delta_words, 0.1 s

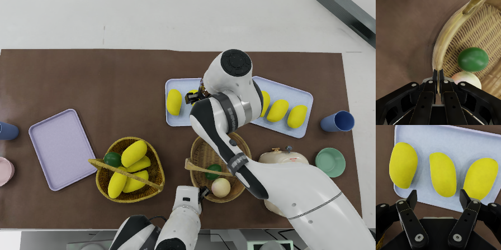R 65 739 216, -15 99 5, 96 13 24, 76. L 55 776 -131, 24 94 22, 70 -33 63, 6. Camera 851, 2 99 16, 100 -2 0

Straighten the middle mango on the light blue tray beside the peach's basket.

R right 2 down 18 away 12 ccw 6 tipright 4 close 1 L right 0 close 6
